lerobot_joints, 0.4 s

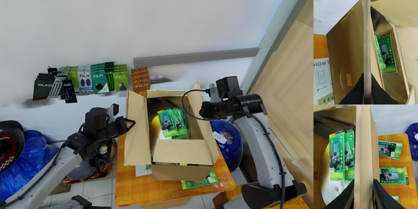R joints 13 91 115 -78 -7 12, 352 -205 344, 53 26 -81, 13 -97 -22, 23. L joints -23 66 61 -22 20 -49, 319 113 296, 63 -64 -43, -11 -63 77, 6. Camera -91 -9 873, 68 2 -74, 3 -100 1
{"right_j1.pos": 13.5, "right_j2.pos": 91.4, "right_j3.pos": 114.9, "right_j4.pos": -78.2, "right_j5.pos": -7.3, "right_j6.pos": 12.0, "right_grip.pos": 23, "left_j1.pos": -23.2, "left_j2.pos": 66.4, "left_j3.pos": 61.3, "left_j4.pos": -22.1, "left_j5.pos": 19.9, "left_j6.pos": -48.7, "left_grip.pos": 6}

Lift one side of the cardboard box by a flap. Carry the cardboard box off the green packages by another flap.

{"right_j1.pos": 27.6, "right_j2.pos": 94.2, "right_j3.pos": 113.9, "right_j4.pos": -76.5, "right_j5.pos": 1.1, "right_j6.pos": 23.0, "right_grip.pos": 0, "left_j1.pos": -7.1, "left_j2.pos": 60.1, "left_j3.pos": 56.0, "left_j4.pos": -29.4, "left_j5.pos": 33.5, "left_j6.pos": -39.3, "left_grip.pos": 0}
